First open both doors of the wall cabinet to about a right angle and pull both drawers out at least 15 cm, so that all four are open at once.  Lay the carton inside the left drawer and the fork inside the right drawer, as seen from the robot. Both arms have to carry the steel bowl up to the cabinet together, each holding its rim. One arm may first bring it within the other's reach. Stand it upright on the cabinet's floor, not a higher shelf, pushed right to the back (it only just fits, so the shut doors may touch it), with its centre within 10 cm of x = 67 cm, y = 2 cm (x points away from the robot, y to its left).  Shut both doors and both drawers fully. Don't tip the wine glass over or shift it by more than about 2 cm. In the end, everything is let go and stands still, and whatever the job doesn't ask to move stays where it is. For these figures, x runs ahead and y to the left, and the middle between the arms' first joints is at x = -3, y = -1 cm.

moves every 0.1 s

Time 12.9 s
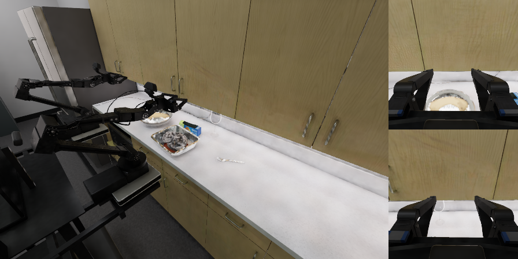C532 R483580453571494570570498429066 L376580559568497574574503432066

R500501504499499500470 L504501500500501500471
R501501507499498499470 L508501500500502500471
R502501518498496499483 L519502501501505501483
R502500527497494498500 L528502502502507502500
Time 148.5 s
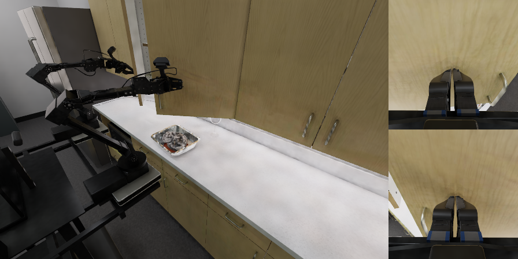C532 R467569477508521597600499492003 L405571544596528505505499400003

R510496541499501500500 L535497513500497502500
R513496542 L536496515500497501500
R514496542 L536496518501497501500
R510494528 L524496512
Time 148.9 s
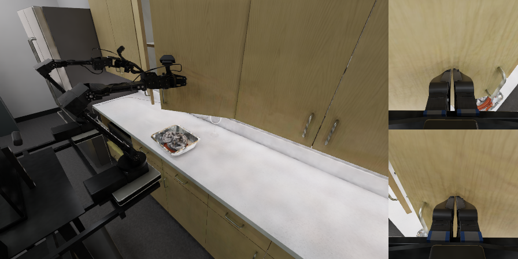C532 R471570490508523597600500491003 L417572548595530507508499400003

R511494528500500500500 L524495513501498501500
R515493534 L528494517
R511494529 L524494514
R513494529500500499500 L524494515501498500500
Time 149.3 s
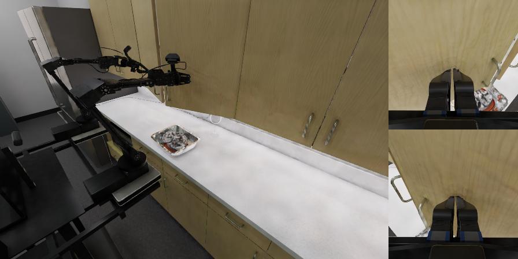C532 R476570499508524597600500492003 L425572552595531509510499400003

R516493533500500499500 L527494519500497501500
R513492529 L524493516
R517494529500501500500 L524494518
R520492532 L526493522502499500500
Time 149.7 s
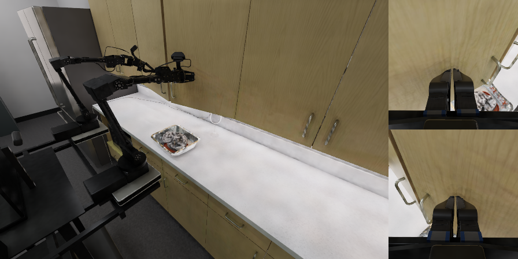C532 R482570509508526596600501492002 L434572558594533510511498401003

R517492527500500499500 L522493519
R515491523 L518493517502498500500
R514492521 L516492515
R512492518500500499500 L515491513501499500500
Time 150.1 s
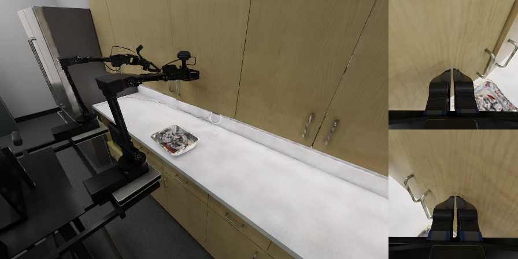C532 R488571516508527596600501491002 L440573564593534512513498401003

R511492516 L513491513
R508490513 L510491510
R507491511 L508491507
R505490509 L506490507
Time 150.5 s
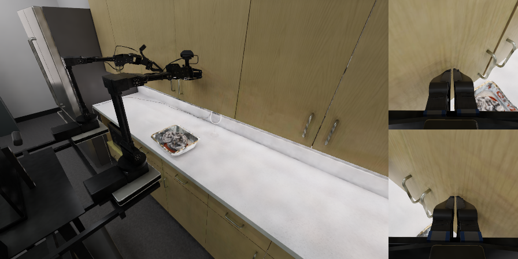C532 R491571520508528596600500492002 L443573566593535511513498401003

R505491508 L505490507
R503490505 L504491505
R502490504 L502491504
R500487501 L500489502502498498500
